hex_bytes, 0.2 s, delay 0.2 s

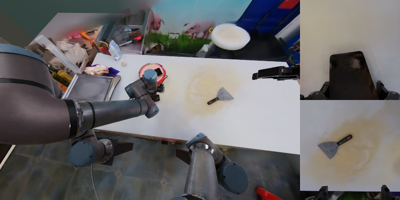R 438 328 234, 3 88 48, -100 -2 9, 88. L -14 725 331, 1 100 1, -6 1 -100, 77. Camera 743, -4 91 40, 100 5 0

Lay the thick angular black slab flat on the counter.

80080080080080080000080080080080080080086A
